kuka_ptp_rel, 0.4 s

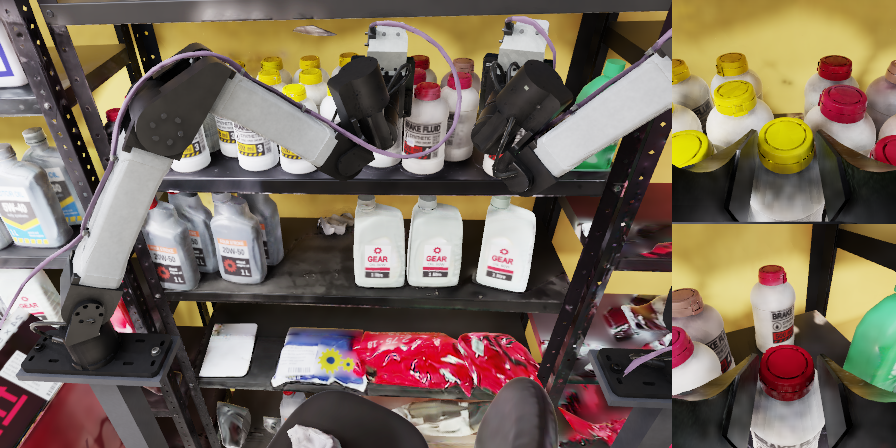R joints 49 98 45 83 70 -29, 367 -231 154, 90 -40 17, -41 -91 0, 48. L joints -59 125 85 60 -55 18, 413 -6 148, 98 -4 20, -4 -100 -3, 48. Camera -411 2 450, 80 9 -59, 8 -100 -4

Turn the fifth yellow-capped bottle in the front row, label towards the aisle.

R: PTP_REL {A1 -1.06, A2 -6.02, A3 -0.33, A4 -9.34, A5 -7.74, A6 7.67}
R: GRIP(30.1)
L: PTP_REL {A1 -2.00, A2 0.53, A3 3.61, A4 4.52, A5 -5.92, A6 6.00}
L: GRIP(30.2)
